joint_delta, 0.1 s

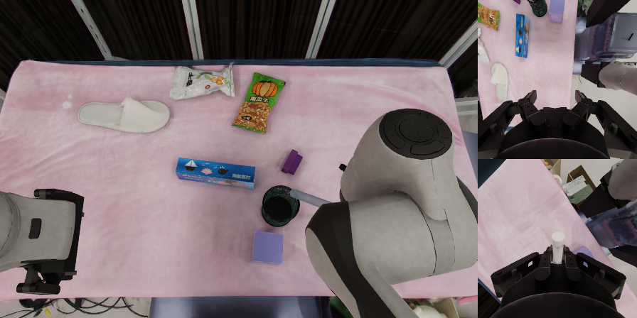R joints 11 -18 -7 -149 -9 126 94, 395 -234 225, -7 -9 -99, -79 62 0, 19. L joints 0 -42 0 -153 -1 114 45, 335 251 323, 3 -2 -100, -100 -2 -3, 85. Camera 278 -24 849, 35 1 -93, -1 -100 -1

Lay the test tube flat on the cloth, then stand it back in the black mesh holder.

R513546539547478445560481
